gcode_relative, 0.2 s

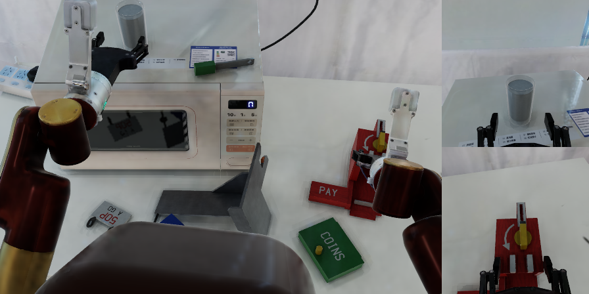R 629 -294 105, 75 -13 -64, -17 -98 0, 64. L 686 220 329, 99 -8 -15, -8 -100 -1, 70. Camera -46 -22 939, 63 5 -78, 8 -100 0

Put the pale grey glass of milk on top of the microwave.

T1 G91 G1 X0.5 Y0.2 Z-1.1 A0.0 B0.0 C0.4 S23.1
T2 G91 G1 X-2.1 Y-0.5 Z-0.2 A0.0 B0.0 C0.0 S70.6
